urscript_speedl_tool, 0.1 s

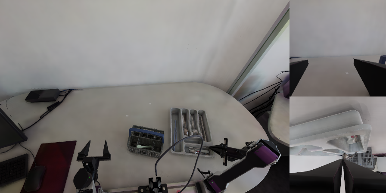R 408 828 289, -84 38 39, -42 0 -91, 3. L -269 683 271, -3 -3 100, 100 2 3, 87. Camera 906, -1 75 66, 100 2 0

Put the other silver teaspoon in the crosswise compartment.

speedl(in_tool([0.031, 0.001, 0.010, 0.00, 0.06, 0.02]), a=5) # right
rq_move(255) # right
speedl(in_tool([0.000, 0.000, 0.000, 0.00, 0.00, 0.00]), a=5) # left
rq_move(0) # left
